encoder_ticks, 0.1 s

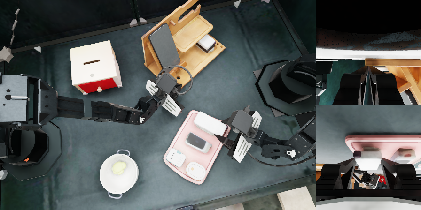R joints 45 5 46 -57 58 132, -98 -175 40, 51 51 -70, -71 70 -1, 46. L joints -2 32 21 -54 -39 31, 86 -88 23, 48 -79 -39, 85 53 -2, 0. Camera -181 22 665, 32 -3 -95, -22 -97 -5
2563,2108,2569,1404,2712,3546,46,2026,2411,2286,1439,1605,2402,0

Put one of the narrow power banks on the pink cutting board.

2563,2111,2563,1401,2706,3545,36,2029,2429,2300,1432,1613,2398,0
